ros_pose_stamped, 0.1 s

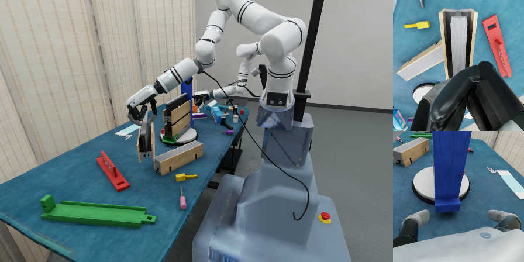R 479 -235 117, 24 85 -46, 97 -20 14, 88, tips -5 73 142, -12 148 152, -15 87 76, -34 79 72, -51 80 66. L 416 362 224, 13 -21 -97, 84 54 0, 15, tips 1 95 118, 21 114 147, 21 87 84, 37 78 73, 54 80 67. Camera 1 906 486, 34 -85 -40, -93 -37 -1
right_pose: {position: {x: 0.4790, y: -0.2350, z: 0.1170}, orientation: {x: -0.640, y: -0.568, z: -0.435, w: 0.281}}
right_gripper: {position: 0.0878}
right_thumb: {thumb_x: -0.0050, thumb_y: 0.0728, thumb_z: 0.1421}
right_index: {index_x: -0.0124, index_y: 0.1484, index_z: 0.1524}
right_middle: {middle_x: -0.0154, middle_y: 0.0868, middle_z: 0.0764}
right_ring: {ring_x: -0.0342, ring_y: 0.0787, ring_z: 0.0725}
right_little: {little_x: -0.0514, little_y: 0.0802, little_z: 0.0662}
left_pose: {position: {x: 0.4156, y: 0.3620, z: 0.2241}, orientation: {x: 0.475, y: 0.871, z: -0.062, w: 0.109}}
left_gripper: {position: 0.0153}
left_thumb: {thumb_x: 0.0008, thumb_y: 0.0948, thumb_z: 0.1180}
left_index: {index_x: 0.0210, index_y: 0.1137, index_z: 0.1472}
left_middle: {middle_x: 0.0212, middle_y: 0.0867, middle_z: 0.0837}
left_ring: {ring_x: 0.0370, ring_y: 0.0777, ring_z: 0.0726}
left_little: {little_x: 0.0543, little_y: 0.0803, little_z: 0.0673}

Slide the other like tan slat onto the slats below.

right_pose: {position: {x: 0.4791, y: -0.2352, z: 0.1170}, orientation: {x: -0.639, y: -0.568, z: -0.435, w: 0.281}}
right_gripper: {position: 0.0921}
right_thumb: {thumb_x: -0.0050, thumb_y: 0.0733, thumb_z: 0.1418}
right_index: {index_x: -0.0125, index_y: 0.1475, index_z: 0.1525}
left_pose: {position: {x: 0.4329, y: 0.3401, z: 0.2568}, orientation: {x: 0.541, y: 0.831, z: -0.068, w: 0.109}}
left_gripper: {position: 0.0000}
left_index: {index_x: 0.0210, index_y: 0.1133, index_z: 0.1471}
left_ring: {ring_x: 0.0370, ring_y: 0.0777, ring_z: 0.0725}
